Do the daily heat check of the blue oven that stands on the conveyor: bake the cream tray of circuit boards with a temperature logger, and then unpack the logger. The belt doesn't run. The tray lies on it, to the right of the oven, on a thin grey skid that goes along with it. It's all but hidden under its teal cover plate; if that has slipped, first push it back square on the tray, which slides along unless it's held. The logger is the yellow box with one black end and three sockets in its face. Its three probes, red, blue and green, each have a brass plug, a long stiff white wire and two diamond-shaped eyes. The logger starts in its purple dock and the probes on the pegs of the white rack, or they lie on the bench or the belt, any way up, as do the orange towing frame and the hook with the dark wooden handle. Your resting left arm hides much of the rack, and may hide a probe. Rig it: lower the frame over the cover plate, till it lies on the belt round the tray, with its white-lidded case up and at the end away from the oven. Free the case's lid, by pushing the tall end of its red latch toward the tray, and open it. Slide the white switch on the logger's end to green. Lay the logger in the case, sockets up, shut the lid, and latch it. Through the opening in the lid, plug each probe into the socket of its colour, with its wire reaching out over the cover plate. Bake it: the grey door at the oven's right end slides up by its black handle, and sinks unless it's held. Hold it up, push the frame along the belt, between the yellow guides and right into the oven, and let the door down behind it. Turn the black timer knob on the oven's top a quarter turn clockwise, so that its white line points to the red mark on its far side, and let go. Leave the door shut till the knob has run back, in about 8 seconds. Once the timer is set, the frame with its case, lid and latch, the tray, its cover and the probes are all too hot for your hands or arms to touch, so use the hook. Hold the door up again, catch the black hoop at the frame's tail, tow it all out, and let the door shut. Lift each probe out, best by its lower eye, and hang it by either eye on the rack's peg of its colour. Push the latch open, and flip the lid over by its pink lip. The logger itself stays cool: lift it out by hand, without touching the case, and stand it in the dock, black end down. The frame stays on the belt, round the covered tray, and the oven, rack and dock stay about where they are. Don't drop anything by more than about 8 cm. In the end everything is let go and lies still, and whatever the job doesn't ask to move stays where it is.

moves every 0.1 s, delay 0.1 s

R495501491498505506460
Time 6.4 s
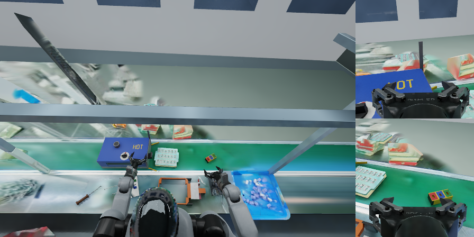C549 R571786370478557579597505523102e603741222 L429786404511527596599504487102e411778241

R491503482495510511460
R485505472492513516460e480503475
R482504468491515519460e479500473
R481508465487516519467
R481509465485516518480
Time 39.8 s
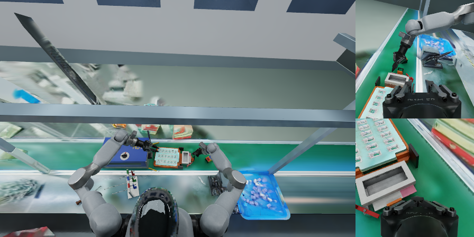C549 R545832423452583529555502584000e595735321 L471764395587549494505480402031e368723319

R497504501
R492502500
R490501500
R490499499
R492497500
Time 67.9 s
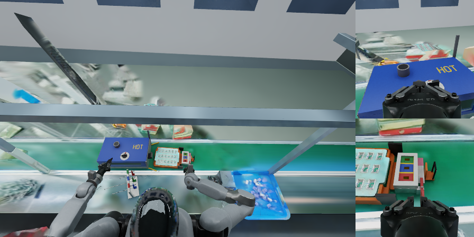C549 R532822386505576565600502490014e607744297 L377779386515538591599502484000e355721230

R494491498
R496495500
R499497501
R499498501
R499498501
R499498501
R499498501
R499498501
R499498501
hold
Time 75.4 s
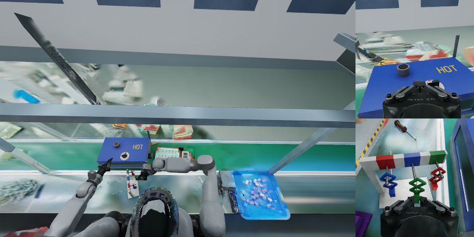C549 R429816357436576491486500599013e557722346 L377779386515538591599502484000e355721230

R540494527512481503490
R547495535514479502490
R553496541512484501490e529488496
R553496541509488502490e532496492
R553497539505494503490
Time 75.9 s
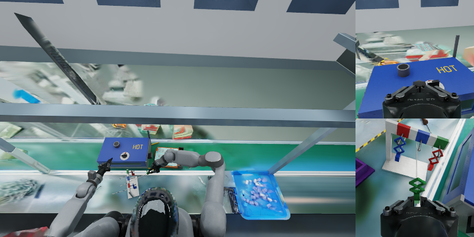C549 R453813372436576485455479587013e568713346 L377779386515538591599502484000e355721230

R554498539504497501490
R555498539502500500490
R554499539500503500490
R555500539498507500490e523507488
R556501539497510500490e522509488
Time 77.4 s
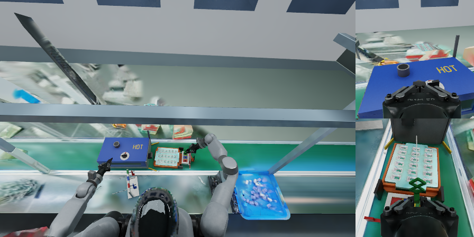C549 R528813418435576501502500600013e585719336 L377779386515538591599502484000e355721230

R506509506498504500490
R498513505499503500490
R495515501
R493512501
R496506501
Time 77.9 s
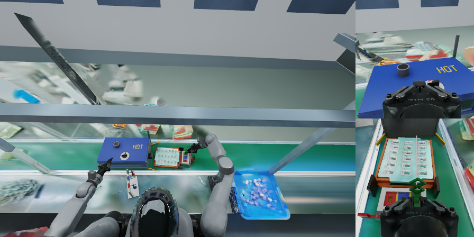C549 R530819420435576503508503600013e581723338 L377779386515538591599502484000e355721230

R498502500
hold
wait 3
R499502501
R500505501
R501506500
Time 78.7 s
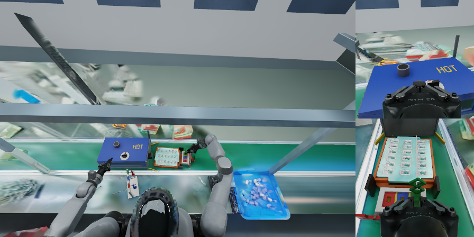C549 R529820421435576504508502600013e579724338 L377779386515538591599502484000e355721230

R501506499
R500503500
hold
R499501500
R499502499
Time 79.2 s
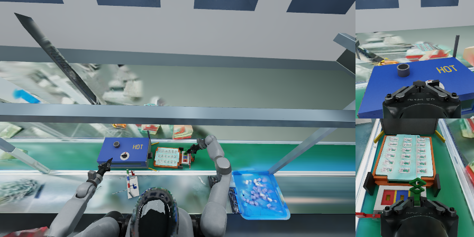C549 R530822421435576504508502600013e578725338 L377779386515538591599502484000e355721230

R499503499
R499504499
R499505500
R499505499
R500505499
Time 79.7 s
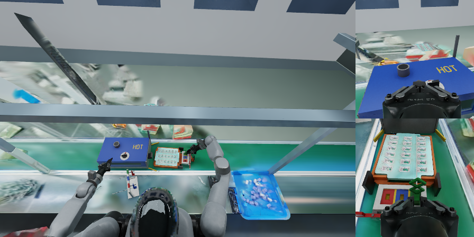C549 R530824421435576503508503600013e576726339 L377779386515538591599502484000e355721230

R500505500
R499504500
R499502499
R499502499
R499502499
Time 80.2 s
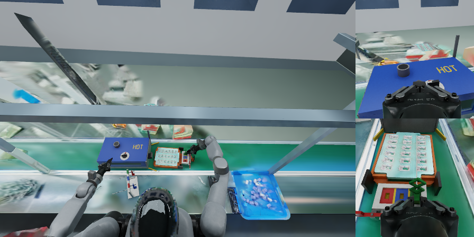C549 R530825421435576503508503600013e575727339 L377779386515538591599502484000e355721230

R499502499
R499502499
R499502499
R499502499
R499502499
R499502499
R499502499
R499502499
R499502499
R499502499500500499514
R499502499500500499513
R508491499500500500511
R519480499
R520477499
R513480497499499500500
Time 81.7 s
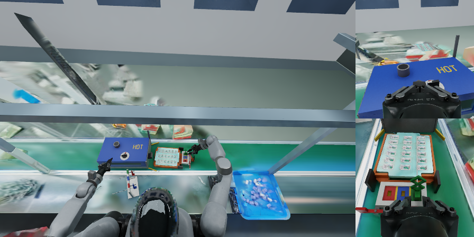C549 R534821420435576504509503600025e580725337 L377779386515538591599502484000e355721230

R503487488498496499500
R500491483498495499500
R490493470498493499500
R482494459497491499500
R467493451497490500500
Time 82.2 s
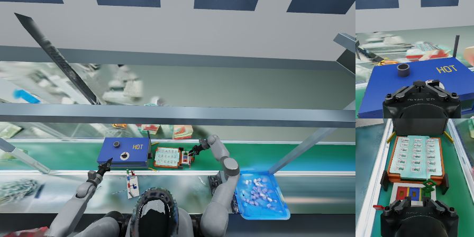C549 R532816409437577495500507600025e589719334 L377779386515538591599502484000e355721230

R457493449497491500500
R452492448497492501500
R450492450498493501500e512502491
R450493452499493501500e508506492
R446492453499494503500
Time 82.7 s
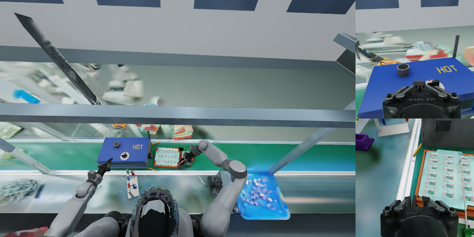C549 R511814389438577486490510599025e595716330 L377779386515538591599502484000e355721230

R446493454499494503500
R447494454499494502500
R445493455499494502500
R445493455500494503500e487515504
R445494457500494503500e484519504
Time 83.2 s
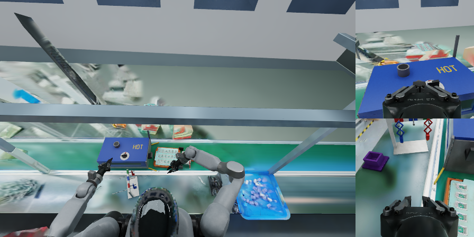C549 R484811368437575480481510598025e593720331 L377779386515538591599502484000e355721230

R444494458499495503500
R442493462500496503500
R442494463501496504500
R442495466502497504500
R442496471502498503500
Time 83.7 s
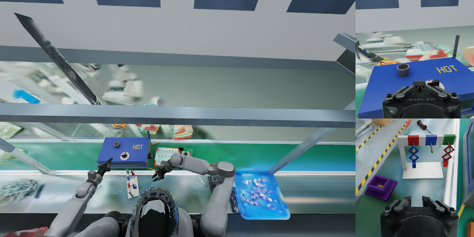C549 R451809350434572478475507596025e580729335 L377779386515538591599502484000e355721230

R450496478502499503500
R459497485502500503500e475516502
R475499492
R483499495500501502500
R493500501
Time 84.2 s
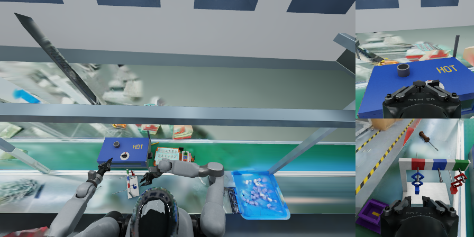C549 R433808343432570479474503596025e569735338 L377779386515538591599502484000e355721230

Re498497502
hold
hold
hold
hold
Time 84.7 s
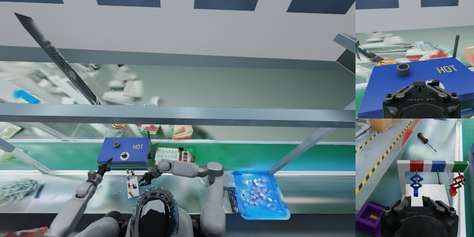C549 R432808343431570480475503597025e567736338 L377779386515538591599502484000e355721230

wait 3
R492509497
R483518494
R481522491
R483520492
R488515495
R491511496
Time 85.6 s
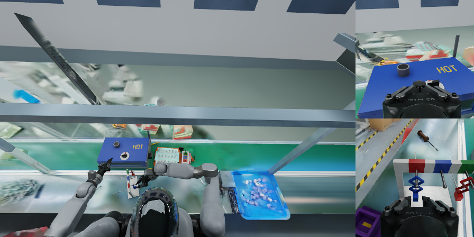C549 R425815341431569480475503597025e561739338 L377779386515538591599502484000e355721230

R496506499
R499503499
hold
hold
hold
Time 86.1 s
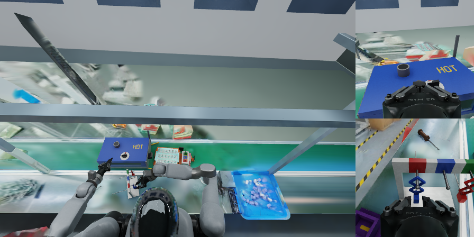C549 R423817341431569480475503597025e558741338 L377779386515538591599502484000e355721230

hold
hold
R500500500500500499475
R500500500500500499475
R499500500500499500485
R500499500500499500488
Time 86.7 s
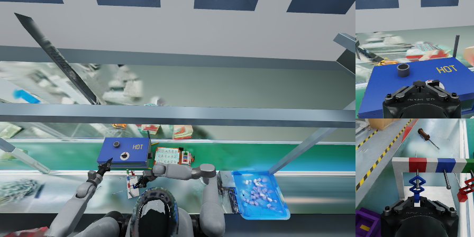C549 R423818341431570480475503597013e558741338 L377779386515538591599502484000e355721230

R500499501500500500488
R500499500500500500487
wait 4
R500496500
R501492501
R504493502
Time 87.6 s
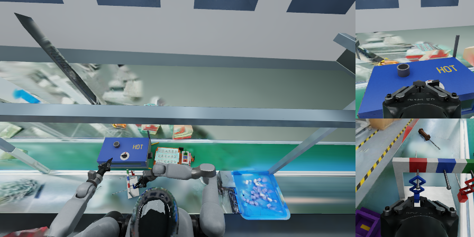C549 R423817340432570479474503597013e559740338 L377779386515538591599502484000e355721230

R507495503
R517497506
R526497510
R536498519501503500490
R540499523501505500490
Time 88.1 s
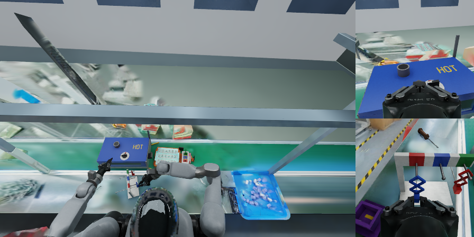C549 R432816344431570480475503597013e566738337 L377779386515538591599502484000e355721230

R546498530500507500490
R551497536500508500490
R554497539500508500490
R553498538500507501490
R553498539500506501490
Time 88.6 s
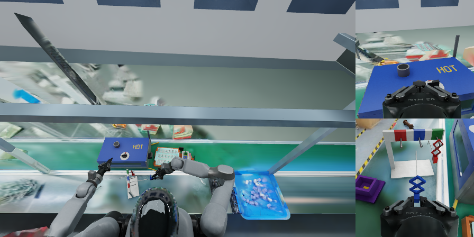C549 R457815359429570488487503599013e585732331 L377779386515538591599502484000e355721230

R555499541500506500490
R555499542500506499490e524495484
R556499541500506499490e521497484
R555499541500506500490
R556500541500506500490
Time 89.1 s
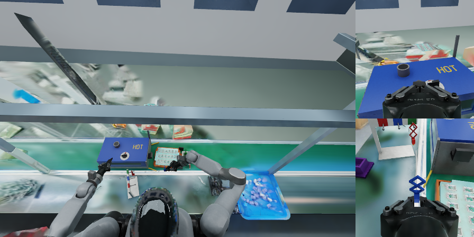C549 R485815376429570494496504600013e597728324 L377779386515538591599502484000e355721230

R556499542501505500490
R556499542501505500490
R556500542500505500490
R557500542500505500490
R554499541501505499490e495504503
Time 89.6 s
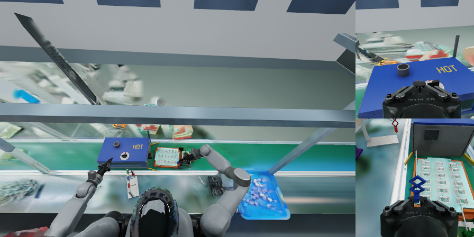C549 R516815396428569500503504600013e600726322 L377779386515538591599502484000e355721230

R550499538501504499490e491506506
R538499530500503501490
R532501524
R522501518
R514501516500502500490
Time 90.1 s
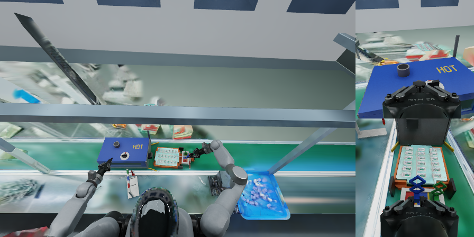C549 R535815408428570502507503600013e597727325 L377779386515538591599502484000e355721230

R501505510
R492508506
R486509502
R486510500
R488508500
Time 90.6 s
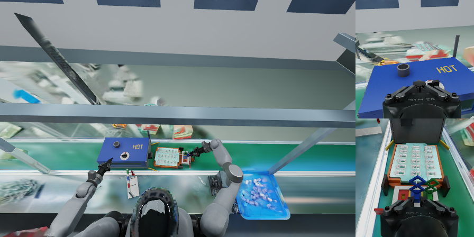C549 R533817412428569504508503600013e592729328 L377779386515538591599502484000e355721230

R490506499
R492505500
R493505499
R495504499
R499502499
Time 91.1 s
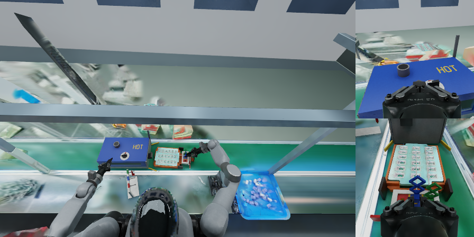C549 R529820412428569504508503600013e590730329 L377779386515538591599502484000e355721230

hold
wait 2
R500503500
R500505500
R500506499
R500505499500501500490
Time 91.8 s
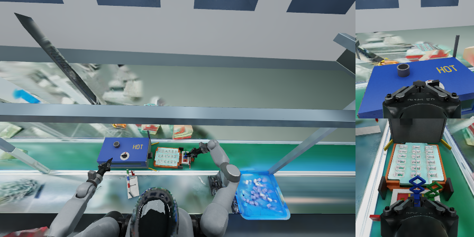C549 R529821412428569503508503600013e589731329 L377779386515538591599502484000e355721230

R500503500
hold
R501502500
R501503500
R500504500
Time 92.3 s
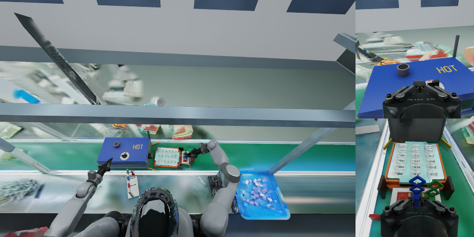C549 R529822412428569504509503600013e589731329 L377779386515538591599502484000e355721230

R499504499
R499504499
R500505500
R500506500
R500507500
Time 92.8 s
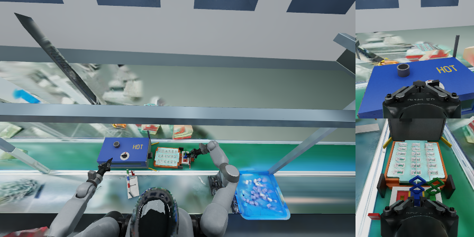C549 R529824412428569504509503600013e588732329 L377779386515538591599502484000e355721230

R500505500
R500502500
R500502500
R500502499
R500502499
R500502499
R500502499
R500502499
R500502500
R500502500
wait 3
R500502499499500499514
R500502499499500499513
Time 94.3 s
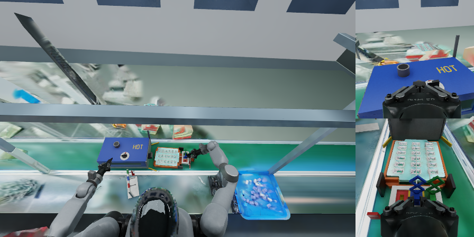C549 R529825412428569504509503600013e588732329 L377779386515538591599502484000e355721230

R510492499500500500511
R519480501
R521478500
R515480499
R506488488
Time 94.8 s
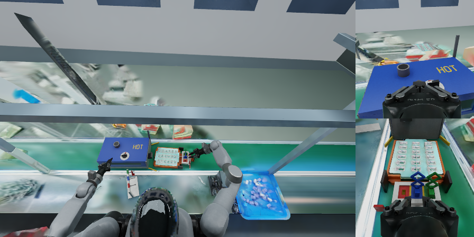C549 R535820410429570504510504599025e593730327 L377779386515538591599502484000e355721230

R500494482500499502500
R481497471500497503500
R466499463500497503500
R449496460500496504500
R441495460500497504500
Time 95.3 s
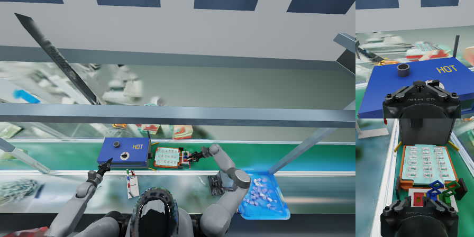C549 R528819399427568504508503600025e601729319 L377779386515538591599502484000e355721230

R437494463500497504500
R437493465500496504500
R436493468500496504500e491517498
R434493469500497503500e487520500
R433491471500498504500
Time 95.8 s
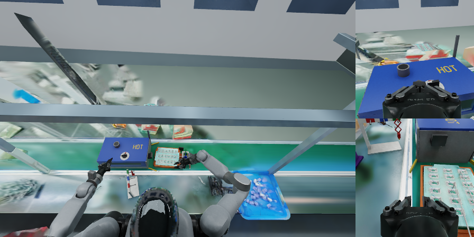C549 R497817384423564501505503600025e601734317 L377779386515538591599502484000e355721230

R433490472500497504500
R434491473500497504500
R434491474500497504500
R434492477499497503500
R433491480499497503500e462523509
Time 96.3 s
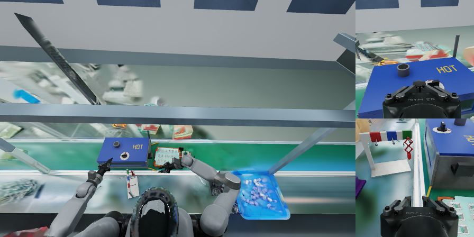C549 R460814372420560499501503600025e588743321 L377779386515538591599502484000e355721230

R433490485500498503500e458523508
R436491489
R447492493500499502500
R456493496
R472497500
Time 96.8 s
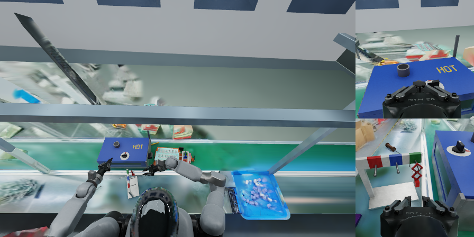C549 R433811367418557497498503600025e571750327 L377779386515538591599502484000e355721230

R482497500
R493499502
R498499502
R500499503
R500499503
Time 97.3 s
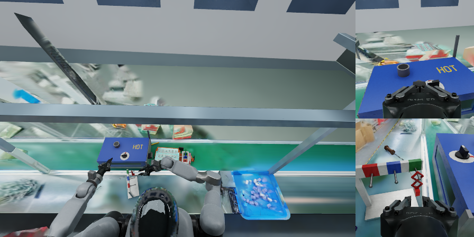C549 R426810367418557497498504600025e564752328 L377779386515538591599502484000e355721230

hold
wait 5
R490507499
R480514498
R477518496
R480518497
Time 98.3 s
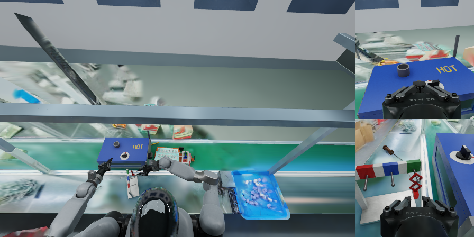C549 R420814367418557496498503600025e559753329 L377779386515538591599502484000e355721230

R485514499
R489510499
R495506500
R499503500
R500502500
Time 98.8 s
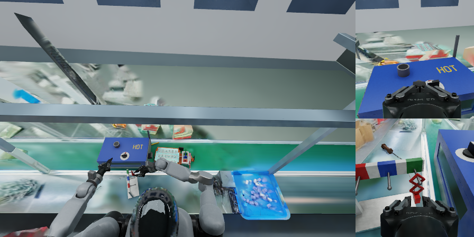C549 R415817367418557496498504600025e553754329 L377779386515538591599502484000e355721230

hold
hold
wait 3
R500501500500500500475
R500500500500500500475
R500500500500500500484
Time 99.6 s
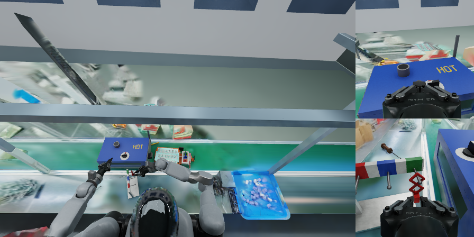C549 R415818367418557497498503600014e553754329 L377779386515538591599502484000e355721230

R501501500500500500487
R501500500500500500487
R501500500500500500487
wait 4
R501497500
R501493500
R504493502
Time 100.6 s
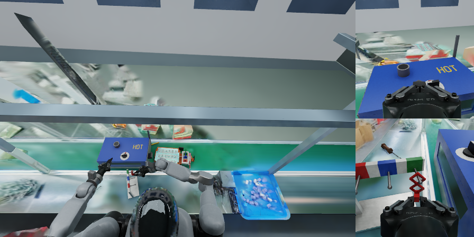C549 R415818366418557497498503600013e554754329 L377779386515538591599502484000e355721230

R507494504
R519496508
R528496510
R539496516
R545495517
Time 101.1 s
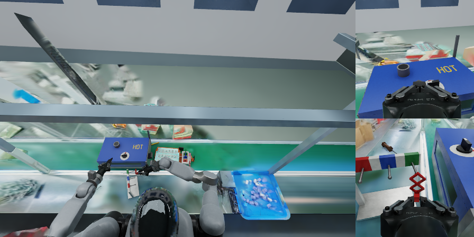C549 R425816369418557496498504600013e561753328 L377779386515538591599502484000e355721230

R555496521500502500490
R561496522
R564497523500502500490
R563496524501502501490
R563496523501502501490
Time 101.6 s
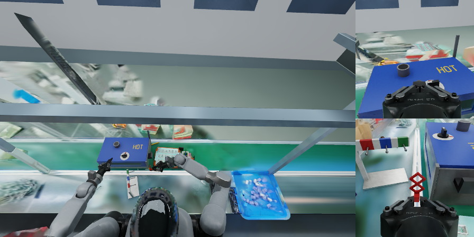C549 R454816378418557498500504600013e580747324 L377779386515538591599502484000e355721230

R564497523500503500490e530492484
R565498525e526493484
R564499524
R565500525500503500490
R565498526501504500490
